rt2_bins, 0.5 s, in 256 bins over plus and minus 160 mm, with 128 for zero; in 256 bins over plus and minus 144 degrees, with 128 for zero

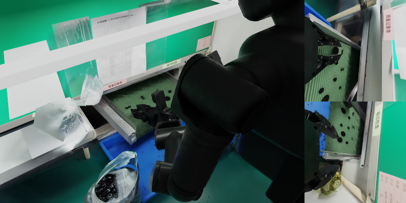R 484 -228 246, 80 13 -59, 16 -99 1, 103. L 524 98 211, 93 18 -31, 19 -98 -1, 31. Camera -180 503 942, 62 -44 -64, -58 -81 0

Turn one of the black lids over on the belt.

0 128 128 128 128 128 128 0 127 108 133 83 135 131 209
